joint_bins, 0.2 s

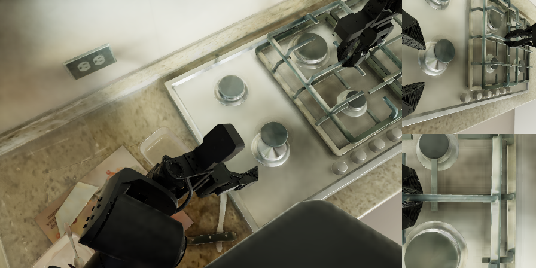R joints -28 -65 23 -59 20 -19 81, 396 -596 72, -1 5 -100, 100 0 -1, 10. L joints -30 17 -55 -136 3 78 -44, 271 -168 178, 0 -77 -64, -100 1 0, 49. Camera 149 19 814, 32 -19 -93, -50 -87 0

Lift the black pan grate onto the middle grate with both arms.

128 128 128 128 128 128 127 133 128 128 128 128 128 128 128 134
